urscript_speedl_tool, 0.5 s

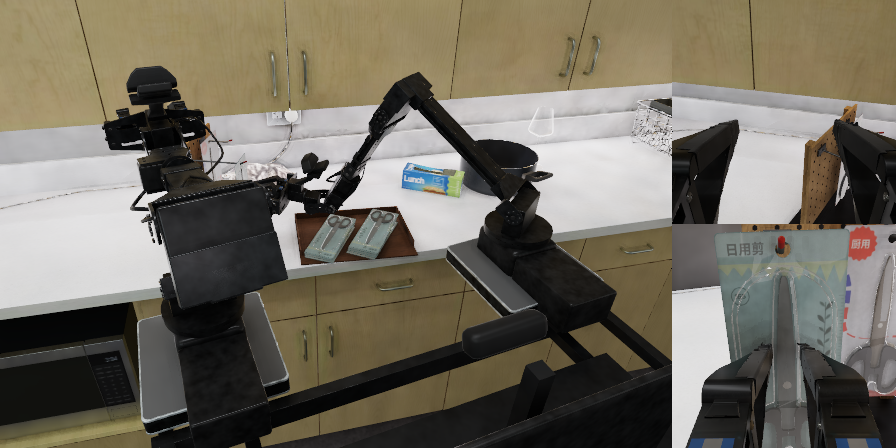R -215 557 1071, -97 -11 20, 21 0 98, 19. L -326 281 823, -43 -5 90, 90 1 43, 65. Camera 747, 0 53 85, 100 0 0

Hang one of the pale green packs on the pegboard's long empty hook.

speedl(in_tool([-0.011, -0.004, 0.092, 0.00, 0.00, 0.00]), a=5) # right
rq_move(206) # right
speedl(in_tool([0.000, 0.000, 0.000, 0.00, 0.00, 0.00]), a=5) # left
rq_move(0) # left
